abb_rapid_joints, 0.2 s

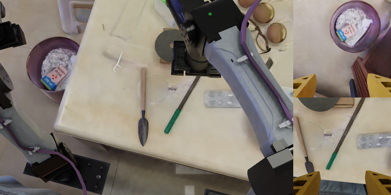R joints 38 104 98 -80 3 28, 280 -24 626, 8 -1 -100, 18 -98 3, 49. L joints 44 113 74 -42 3 14, 287 495 479, 16 7 -99, 49 -87 2, 56. Camera 1 5 1311, 27 8 -96, 25 -97 -1
T_ROB_R: MoveAbsJ [37.9,104.1,97.9,-80.5,3.4,27.6], vmax, fine, tool0;
T_ROB_R: g_MoveTo 48.6;
T_ROB_L: MoveAbsJ [44.2,112.9,74.5,-42.3,3.5,14.4], vmax, fine, tool0;
T_ROB_L: g_MoveTo 56.3;

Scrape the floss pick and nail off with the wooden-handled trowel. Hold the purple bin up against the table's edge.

T_ROB_R: MoveAbsJ [41.0,110.8,104.1,-82.4,1.4,30.8], vmax, fine, tool0;
T_ROB_R: g_MoveTo 47.8;
T_ROB_L: MoveAbsJ [44.7,120.8,76.7,-36.9,1.2,9.7], vmax, fine, tool0;
